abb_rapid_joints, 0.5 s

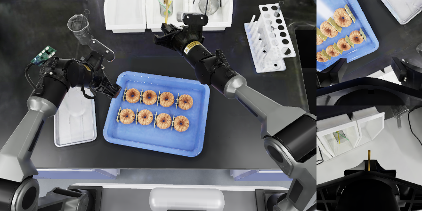R joints 34 112 -82 17 -8 15, 492 26 236, 82 49 -30, -33 82 47, 4. L joints -10 85 -68 -6 54 30, 345 216 191, 38 -16 -91, 59 80 11, 85. Camera 2 4 856, 36 7 -93, 2 -100 -7
T_ROB_R: MoveAbsJ [34.4,112.0,-82.3,17.1,-8.1,14.8], vmax, fine, tool0;
T_ROB_R: g_MoveTo 3.7;
T_ROB_L: MoveAbsJ [-10.3,85.4,-67.8,-6.5,54.0,29.9], vmax, fine, tool0;
T_ROB_L: g_MoveTo 85.1;

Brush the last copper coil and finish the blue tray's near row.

T_ROB_R: MoveAbsJ [39.3,117.0,-93.3,18.4,3.3,22.0], vmax, fine, tool0;
T_ROB_R: g_MoveTo 0.0;
T_ROB_L: MoveAbsJ [-2.2,81.5,-64.8,-5.3,50.7,24.6], vmax, fine, tool0;
T_ROB_L: g_MoveTo 86.0;
